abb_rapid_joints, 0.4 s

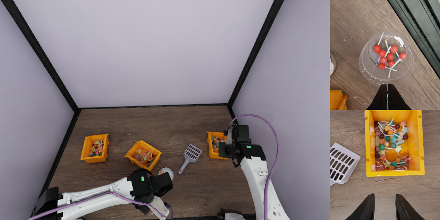R joints -10 68 61 -53 0 -1, 289 -352 177, 48 -8 -87, -16 -99 0, 22. L joints -72 95 76 -68 -1 57, 101 19 111, 2 -4 -100, -79 61 -4, 1. Camera -55 -30 873, 66 -5 -75, -5 -100 1
T_ROB_R: MoveAbsJ [-9.8,68.4,61.4,-53.4,-0.4,-0.7], vmax, fine, tool0;
T_ROB_R: g_MoveTo 21.7;
T_ROB_L: MoveAbsJ [-71.7,95.1,76.2,-68.3,-0.6,56.8], vmax, fine, tool0;
T_ROB_L: g_MoveTo 0.9;

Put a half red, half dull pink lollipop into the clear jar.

T_ROB_R: g_MoveTo 21.5;
T_ROB_L: MoveAbsJ [-73.6,96.9,76.8,-66.8,-0.4,54.0], vmax, fine, tool0;
T_ROB_L: g_MoveTo 0.1;
